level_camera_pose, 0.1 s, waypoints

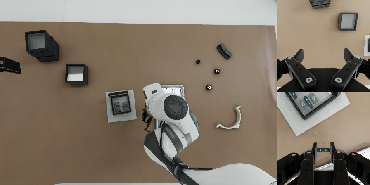R 58 830 57, -18 98 7, 40 1 91, 28. L -414 571 155, 1 100 3, 100 -1 0, 88. Camera 886, 3 99 15, 100 -3 0
R515708264482598507540501591028 L396643289501600503600499500088

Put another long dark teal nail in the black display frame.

R502705267487598512571501571000
